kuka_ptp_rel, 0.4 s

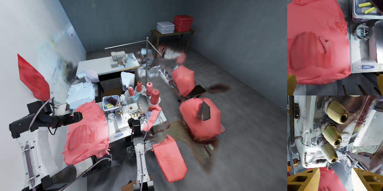R joints -9 23 4 -15 -15 67, 228 -162 196, 83 13 -54, -49 -30 -82, 37. L joints 12 77 97 -84 7 11, 274 207 430, 45 -3 -89, -1 -100 3, 94. Camera -83 -173 976, 57 -20 -80, -32 -95 0

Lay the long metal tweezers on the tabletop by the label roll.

R: PTP_REL {A1 -0.14, A2 -0.49, A3 -0.02, A4 -0.57, A5 -0.23, A6 -0.22}
R: GRIP(37.7)
